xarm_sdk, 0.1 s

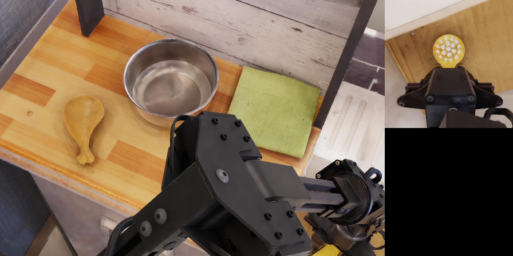R 279 -228 -76, -1 0 -100, -34 -94 0, 23. Camera 21 -158 607, 44 21 -88, 43 -90 0
arm.set_servo_cartesian([279.3, -228.4, -76.3, -180.0, 0.7, -19.6])
arm.set_gripper_position(377)

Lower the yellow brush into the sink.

arm.set_servo_cartesian([278.6, -231.0, -80.0, -180.3, -0.6, -19.5])
arm.set_gripper_position(0)
